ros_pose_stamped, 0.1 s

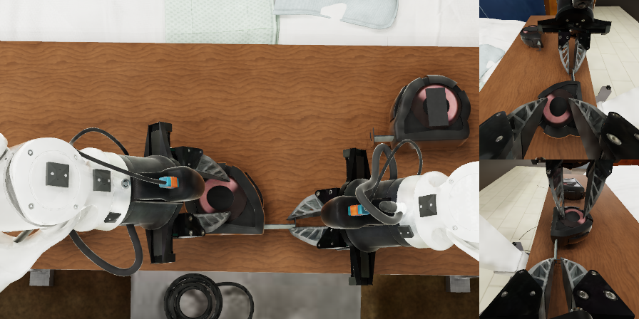R 224 -62 16, -2 71 -71, 100 4 1, 13. L 252 36 47, 4 -67 -74, -100 -5 -2, 36. Camera 142 5 860, 19 1 -98, 1 -100 -1
right_pose: {position: {x: 0.2237, y: -0.0621, z: 0.0158}, orientation: {x: -0.638, y: -0.669, z: -0.269, w: 0.272}}
right_gripper: {position: 0.0135}
left_pose: {position: {x: 0.2520, y: 0.0358, z: 0.0468}, orientation: {x: 0.672, y: -0.647, z: 0.267, w: 0.243}}
left_gripper: {position: 0.0363}

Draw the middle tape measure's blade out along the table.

right_pose: {position: {x: 0.2219, y: -0.0979, z: 0.0158}, orientation: {x: -0.638, y: -0.669, z: -0.265, w: 0.275}}
right_gripper: {position: 0.0000}
left_pose: {position: {x: 0.2508, y: 0.0368, z: 0.0418}, orientation: {x: 0.675, y: -0.645, z: 0.262, w: 0.243}}
left_gripper: {position: 0.0370}
